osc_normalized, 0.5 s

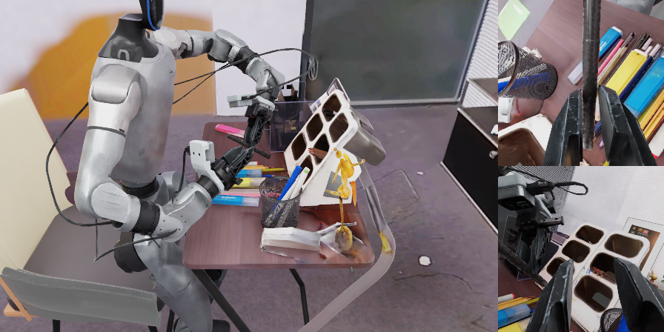R 224 -70 167, 58 76 30, 70 -65 30, 31. L 226 43 112, -25 -73 -64, -65 62 -45, 10. Camera 295 -835 654, -7 82 -57, 100 8 -1

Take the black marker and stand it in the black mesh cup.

[-0.074, 0.072, 0.016, 0.021, -0.190, 0.159, 0.22, 0.022, -0.109, 0.090, -0.232, 0.113, 0.099, 1.00]
